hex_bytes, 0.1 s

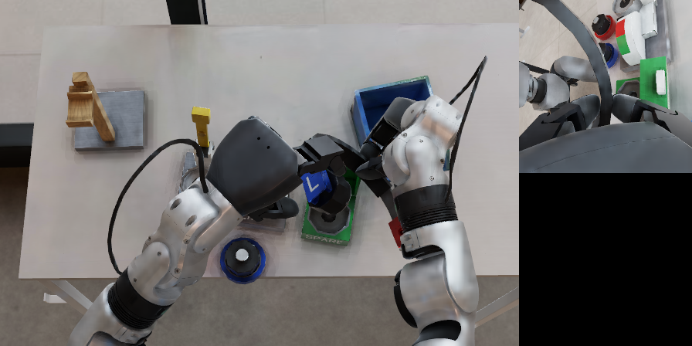R 133 892 324, -66 61 -43, 8 63 77, 9, tips -23 79 126, -23 96 123, -56 47 56. L 59 763 257, 61 79 5, 68 -55 49, 54, tips 14 46 127, 13 109 132, 44 34 51. Camera 1029, 0 94 34, 100 0 0

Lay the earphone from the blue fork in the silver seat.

800800800800800800FFF80080080080080080080080080080380281C80D7FF802610800800800800800800800800800
